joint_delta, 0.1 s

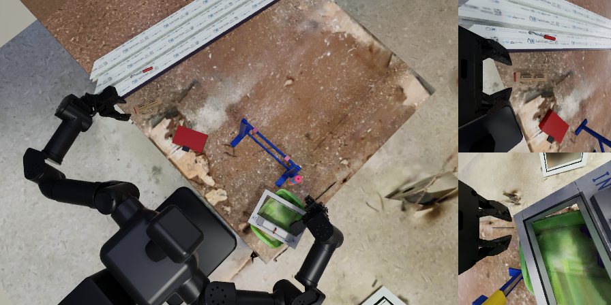R joints -56 -47 47 -74 67 -65 54, 551 -324 72, 33 -2 -94, 6 100 0, 41. L joints 64 50 60 -100 29 31 -53, 228 631 69, 47 -17 -87, -34 -94 0, 65. Camera 247 -63 1492, 13 13 -98, 72 -69 0

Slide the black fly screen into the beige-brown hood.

R500519516535563511438486 L472522448522505487529487
